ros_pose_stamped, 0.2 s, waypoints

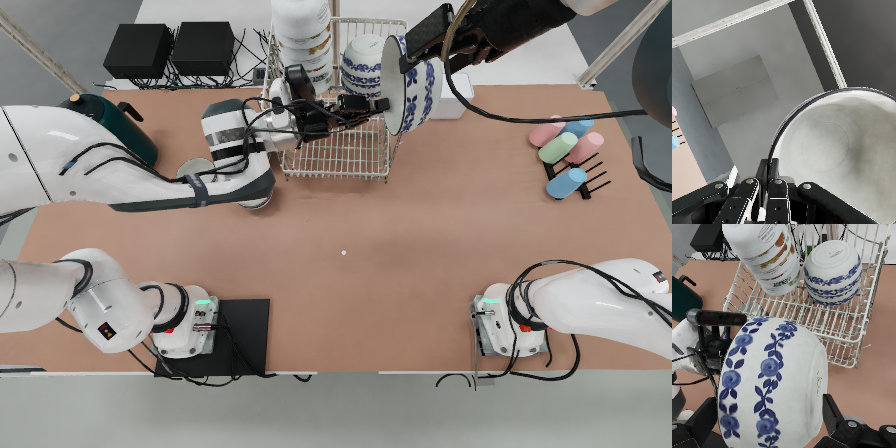R 300 -113 652, 38 41 -83, 31 -90 -30, 89. L 349 -72 533, 8 -98 19, -41 14 90, 6. Camera -55 18 936, 36 1 -93, -1 -100 -2
right_pose: {position: {x: 0.3004, y: -0.1128, z: 0.6523}, orientation: {x: -0.948, y: -0.121, z: -0.224, w: 0.188}}
right_gripper: {position: 0.0888}
left_pose: {position: {x: 0.3492, y: -0.0718, z: 0.5327}, orientation: {x: 0.628, y: -0.102, z: 0.187, w: 0.749}}
left_gripper: {position: 0.0062}

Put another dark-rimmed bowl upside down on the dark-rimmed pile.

right_pose: {position: {x: 0.3003, y: -0.1111, z: 0.6538}, orientation: {x: -0.948, y: -0.123, z: -0.223, w: 0.189}}
right_gripper: {position: 0.0896}
left_pose: {position: {x: 0.3492, y: -0.0718, z: 0.5327}, orientation: {x: 0.628, y: -0.102, z: 0.187, w: 0.748}}
left_gripper: {position: 0.0004}
